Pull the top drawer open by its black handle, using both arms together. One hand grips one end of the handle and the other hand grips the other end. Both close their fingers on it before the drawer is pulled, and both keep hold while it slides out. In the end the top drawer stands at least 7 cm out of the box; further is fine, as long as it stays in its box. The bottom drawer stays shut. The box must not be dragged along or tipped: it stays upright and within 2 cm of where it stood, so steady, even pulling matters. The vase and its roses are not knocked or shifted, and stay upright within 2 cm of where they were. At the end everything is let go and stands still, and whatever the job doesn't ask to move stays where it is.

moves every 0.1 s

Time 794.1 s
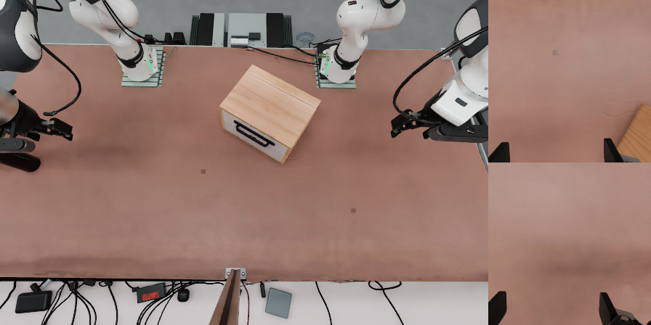C572 R364663321495600504400495497089e366597438 L620655319499600493400500505088e628595442

R511506506499501495500 L491507498502502504500
R522512513498502490500 L483514496503503507500
R533517519497503486500 L474521494505505511500
R537518526497503484500 L469525492505506513500
R538517531496504483500 L467526491505507514500
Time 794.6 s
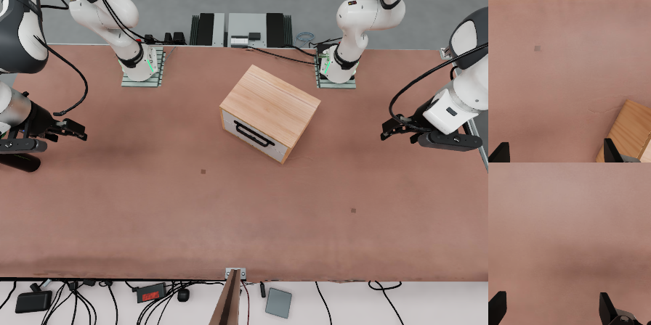C572 R374669324508600504400508499089e366596441 L614662318490599498401490508088e628596439

R527510527496503488500 L476517491503506510500
R526510527496502487500 L476515490503506510500
R530511527495502486500 L472514489503506512500
R535514527495502483500 L467516488504506514500
R526511523496502488500 L475512489503505510500
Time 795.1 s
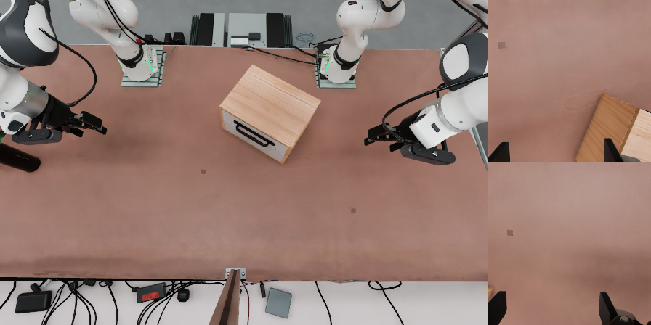C572 R386675331526597500403526503089e367594450 L605670317476597505404476513088e628598433

R527512524496502488500 L474514489503505510500
R532512524495502486500 L471514489503506512500
R538514525494502483500 L467516490504507514500
R529510522495502488500 L475511491503505511500
R528510523495502488500 L475512491504505511500
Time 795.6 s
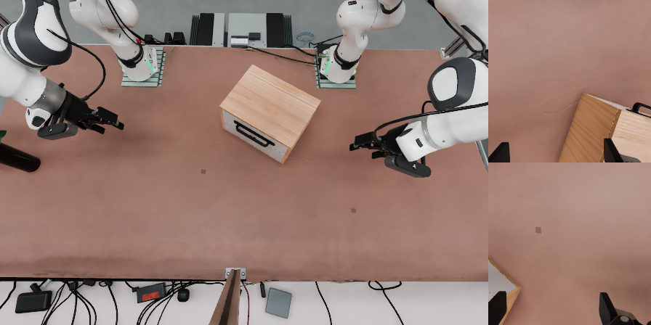C572 R397682338541591497409542505089e368593457 L595678315465593511408464517088e628601426

R532510523495503486500 L473513491504506512500
R538512524495503484500 L469514492505507514500
R527509520496502488500 L476510493504506511500
R528510521495502488500 L475511493504506512500
R531509520495503486500 L473512494504506513500
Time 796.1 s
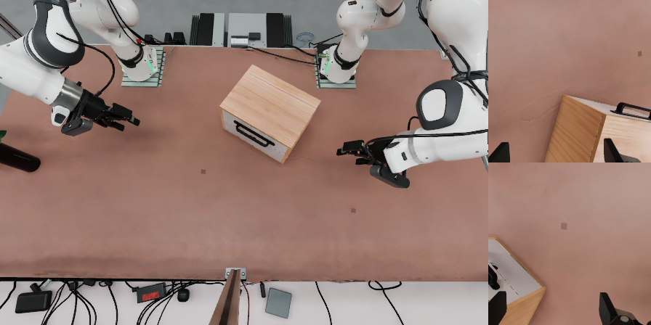C572 R409687344556583493418556507089e368593461 L586686314455587518415452520088e628605419

R536511522494503483500 L469513495505507515500
R527508519495503488500 L476509496504505512500
R527509519495503488500 L475510495505506512500
R531509518495503486500 L473511496505506513500
R536510520494503484500 L469513496505507515500
